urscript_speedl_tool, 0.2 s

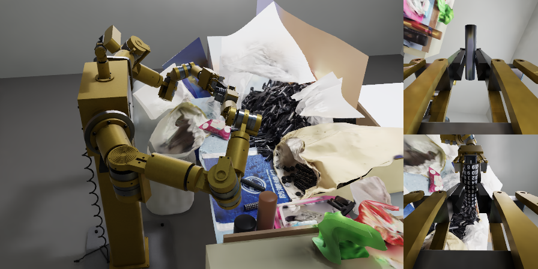R 104 827 1495, 3 31 95, 30 -91 29, 20. L 91 837 1538, 36 -17 -92, 30 -91 29, 18. Camera 1211, 0 56 83, 100 0 0

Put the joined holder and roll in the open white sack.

speedl(in_tool([-0.005, 0.007, 0.010, 0.00, 0.00, 0.00]), a=5) # right
rq_move(255) # right
speedl(in_tool([0.000, 0.000, 0.000, 0.00, 0.00, 0.00]), a=5) # left
rq_move(255) # left
